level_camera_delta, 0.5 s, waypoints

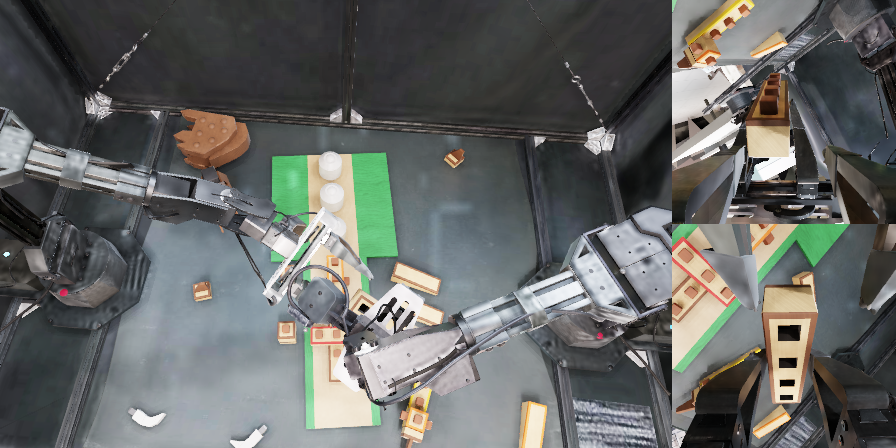R 87 677 166, 18 87 46, 57 -47 67, 31. L 34 640 202, 82 37 -44, 58 -47 67, 56. Camera 867, 1 90 44, 100 -1 0

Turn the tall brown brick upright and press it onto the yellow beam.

R500492502500501503469 L511517489500501500501
